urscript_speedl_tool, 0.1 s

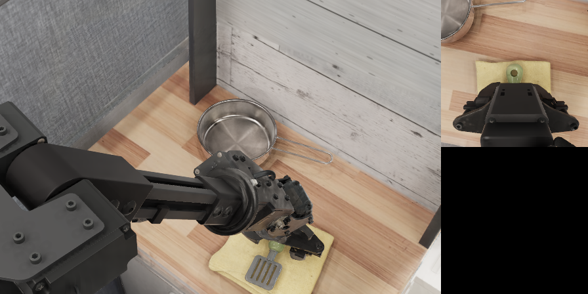R 62 570 296, 15 95 27, 89 -2 -45, 37. Camera 596, 0 81 59, 100 0 0

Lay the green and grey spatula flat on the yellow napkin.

speedl(in_tool([0.020, 0.007, -0.032, -0.03, 0.06, 0.01]), a=5)
rq_move(66)
